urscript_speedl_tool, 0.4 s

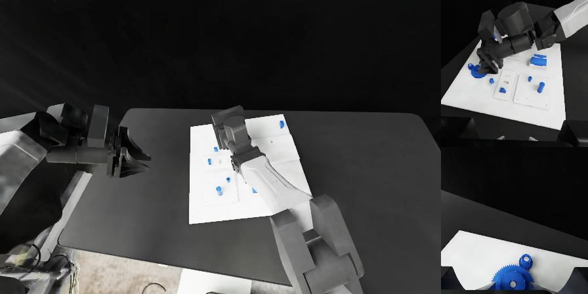R -46 565 422, -32 39 87, 94 1 34, 43. L -252 421 237, 81 56 19, 25 -2 -97, 31. Camera 598, -10 83 55, 99 12 0

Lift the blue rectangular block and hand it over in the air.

speedl(in_tool([0.033, 0.088, -0.066, -0.12, -0.03, 0.05]), a=5) # right
rq_move(106) # right
speedl(in_tool([0.000, 0.000, 0.000, 0.00, 0.00, 0.00]), a=5) # left
rq_move(145) # left
